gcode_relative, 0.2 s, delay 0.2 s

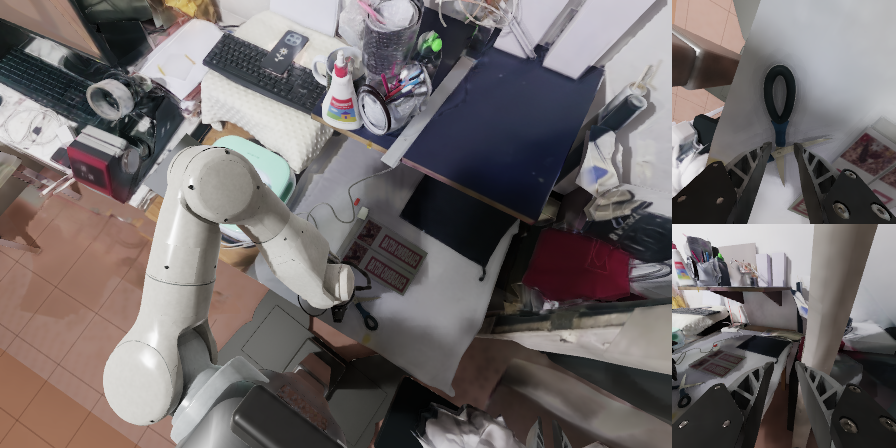R 254 -405 262, 90 35 -25, 37 -93 0, 29. L 271 39 36, 9 -15 -98, 86 50 0, 28. Camera 187 17 966, 25 16 -95, 55 -84 0

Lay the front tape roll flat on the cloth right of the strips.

T1 G91 G1 X-0.3 Y-0.1 Z-0.5 A0.0 B0.0 C0.0 S28.3
T2 G91 G1 X-0.4 Y-0.1 Z2.4 A0.0 B0.0 C0.0 S28.1
